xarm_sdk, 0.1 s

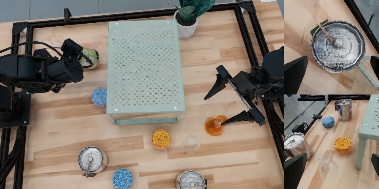R -107 -191 174, -36 82 -44, 93 32 -15, 80. L 131 229 103, 70 -23 -67, 42 -62 66, 79. Camera -263 24 775, 35 -2 -94, -10 -99 -2
right.set_servo_cartesian([-107.1, -191.1, 173.6, -160.6, -62.3, 91.8])
right.set_gripper_position(850)
left.set_servo_cartesian([130.8, 228.7, 103.5, 135.7, -20.1, 52.6])
left.set_gripper_position(834)

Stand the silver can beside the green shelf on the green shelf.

right.set_servo_cartesian([-104.5, -189.8, 180.0, -158.5, -63.6, 88.5])
left.set_servo_cartesian([155.8, 223.0, 83.2, 135.8, -20.2, 52.4])
left.set_gripper_position(848)
